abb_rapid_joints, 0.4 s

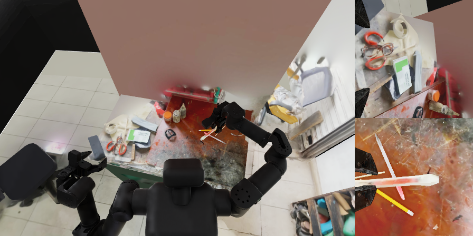R joints -86 -53 84 -102 5 13 88, 480 -224 56, 0 0 -100, 81 58 0, 16. L joints 23 26 71 -151 -5 75 -94, 273 450 161, 76 -29 -58, -36 -93 -2, 95. Camera -115 3 1165, 53 2 -85, 1 -100 -2
T_ROB_R: MoveAbsJ [-85.6,-52.9,84.4,-102.1,4.7,13.4,88.4], vmax, fine, tool0;
T_ROB_R: g_MoveTo 16.3;
T_ROB_L: MoveAbsJ [22.8,25.8,71.2,-151.0,-4.7,74.6,-94.1], vmax, fine, tool0;
T_ROB_L: g_MoveTo 94.6;

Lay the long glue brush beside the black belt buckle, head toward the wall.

T_ROB_R: MoveAbsJ [-86.2,-54.3,84.5,-102.0,4.4,4.0,88.8], vmax, fine, tool0;
T_ROB_R: g_MoveTo 0.0;
